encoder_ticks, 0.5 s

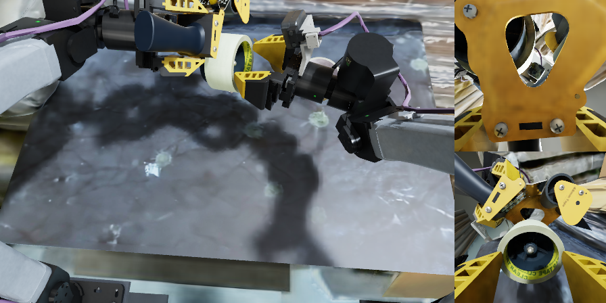R joints 25 108 53 54 -44 12, 386 3 208, 35 94 -2, 91 -34 -22, 75. L joints -10 100 73 -3 76 -108, 376 80 276, 4 -99 -12, 74 -5 67, 60. Camera 27 -7 663, 40 8 -92, 7 -100 -5
2337,3278,2650,2659,1547,2181,75,1932,3184,2881,2012,2914,816,60

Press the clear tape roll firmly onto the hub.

2353,3286,2658,2660,1570,2183,76,1932,3184,2881,2013,2914,816,22
